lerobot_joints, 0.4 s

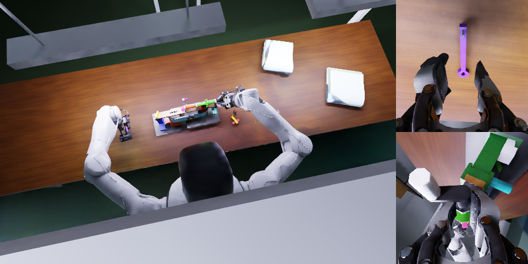R joints -14 -31 24 -98 131 51 -36, 511 -193 193, 40 48 -78, -88 -2 -47, 18. L joints -16 -47 38 -61 148 -14 60, 511 399 73, 4 0 -100, -12 99 -1, 33. Camera 63 16 1425, 23 -4 -97, -20 -98 -1
{"right_j1.pos": -13.6, "right_j2.pos": -30.7, "right_j3.pos": 24.3, "right_j4.pos": -97.9, "right_j5.pos": 131.3, "right_j6.pos": 50.8, "right_j7.pos": -35.8, "right_grip.pos": 15, "left_j1.pos": -15.8, "left_j2.pos": -47.0, "left_j3.pos": 38.3, "left_j4.pos": -60.7, "left_j5.pos": 147.7, "left_j6.pos": -14.0, "left_j7.pos": 59.9, "left_grip.pos": 27}

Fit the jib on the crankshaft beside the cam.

{"right_j1.pos": -13.6, "right_j2.pos": -30.7, "right_j3.pos": 24.3, "right_j4.pos": -97.9, "right_j5.pos": 131.3, "right_j6.pos": 50.8, "right_j7.pos": -35.8, "right_grip.pos": 4, "left_j1.pos": -13.2, "left_j2.pos": -48.0, "left_j3.pos": 38.6, "left_j4.pos": -59.2, "left_j5.pos": 147.7, "left_j6.pos": -13.0, "left_j7.pos": 57.8, "left_grip.pos": 27}
